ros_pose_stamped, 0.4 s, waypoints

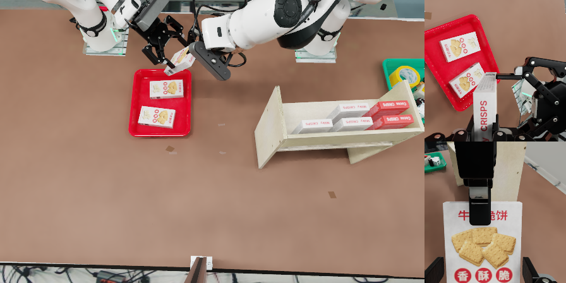R 356 -83 365, 34 69 -64, 90 -44 1, 89. L 371 -41 404, -27 -58 -77, -32 -69 64, 22. Camera 866 21 1045, -32 0 -95, -2 100 1
right_pose: {position: {x: 0.3557, y: -0.0827, z: 0.3652}, orientation: {x: -0.768, y: -0.479, z: -0.362, w: 0.222}}
right_gripper: {position: 0.0887}
left_pose: {position: {x: 0.3714, y: -0.0412, z: 0.4037}, orientation: {x: 0.917, y: -0.204, z: -0.074, w: 0.335}}
left_gripper: {position: 0.0219}

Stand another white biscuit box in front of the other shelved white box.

right_pose: {position: {x: 0.3397, y: -0.1286, z: 0.3849}, orientation: {x: -0.773, y: -0.494, z: -0.340, w: 0.207}}
right_gripper: {position: 0.0888}
left_pose: {position: {x: 0.3790, y: -0.0071, z: 0.4334}, orientation: {x: 0.912, y: -0.269, z: -0.069, w: 0.301}}
left_gripper: {position: 0.0210}
